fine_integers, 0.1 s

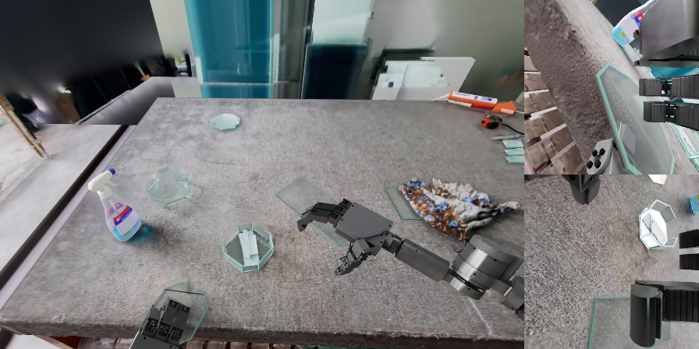R 408 -173 130, -8 37 -93, -94 -34 -5, 122, tips -60 -28 152, -100 -166 147, -77 -187 143, -6 -90 65. L 266 237 4, 61 7 -79, 79 -2 61, 24, tips -59 92 120, -59 123 118, -33 138 122, -11 105 32. Base. Camera 58 1 730, 72 0 -69, 0 -100 -1
40830,-17288,13000,-23410,16294,4037,12208,-5969,-2838,15168,-10036,-16617,14656,-7654,-18714,14272,-557,-9034,6457,26628,23695,439,18576,18713,7039,2361,-5862,9162,11978,-5949,12276,11847,-3291,13842,12200,-1124,10484,3177,0,0,0

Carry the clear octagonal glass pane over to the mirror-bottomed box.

40831,-17287,13002,-23413,16296,4020,12351,-5971,-2926,15157,-10005,-16573,14662,-7627,-18674,14280,-556,-9039,6471,26644,23684,129,18587,18711,7027,1036,-5862,9162,11978,-5927,12218,11814,-2643,11865,11062,-1109,10482,3225,0,0,1
